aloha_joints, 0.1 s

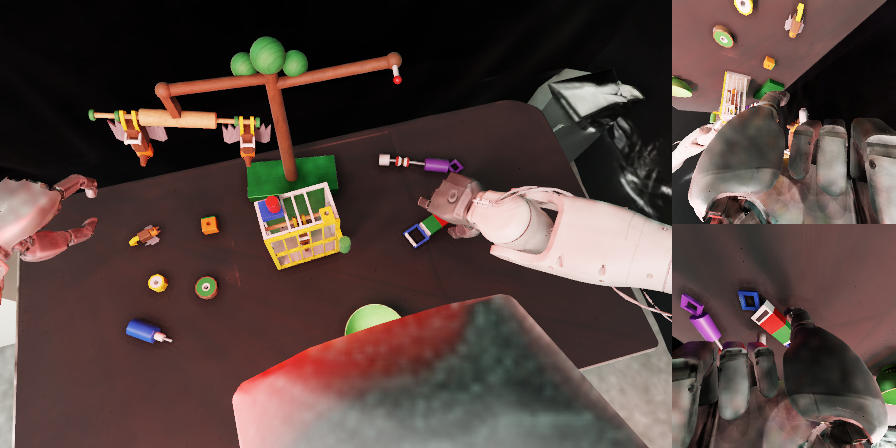R joints 74 -62 -9 97 -132 12 -12, 441 -266 24, 14 -23 -96, -94 -35 -6, 49, tips -49 -67 201, -45 -124 200, -23 -78 100, -3 -80 92, 15 -86 82. L joints 127 -61 -61 79 -83 -27 19, 546 338 207, 34 -28 -90, 89 -21 40, 31, tips -44 81 195, -42 120 196, -19 78 98, 0 79 93, 19 85 82. Camera 190 34 806, 35 -10 -93, -27 -96 0
[2.212, -1.058, -1.058, 1.379, -1.448, -0.472, 0.331, 0.33, -0.044, 0.081, 0.195, -0.042, 0.120, 0.196, -0.019, 0.078, 0.098, 0.000, 0.079, 0.093, 0.019, 0.085, 0.082, 1.288, -1.078, -0.154, 1.702, -2.307, 0.216, -0.206, 0.52, -0.049, -0.067, 0.201, -0.045, -0.124, 0.200, -0.023, -0.078, 0.100, -0.003, -0.080, 0.092, 0.015, -0.086, 0.082]

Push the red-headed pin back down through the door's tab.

[2.212, -1.058, -1.058, 1.379, -1.448, -0.472, 0.331, 0.36, -0.044, 0.081, 0.195, -0.042, 0.120, 0.196, -0.019, 0.078, 0.098, 0.000, 0.079, 0.093, 0.019, 0.085, 0.082, 1.332, -1.124, -0.132, 1.774, -2.288, 0.275, -0.187, 0.54, -0.049, -0.068, 0.201, -0.044, -0.124, 0.200, -0.023, -0.078, 0.100, -0.003, -0.080, 0.092, 0.015, -0.086, 0.082]
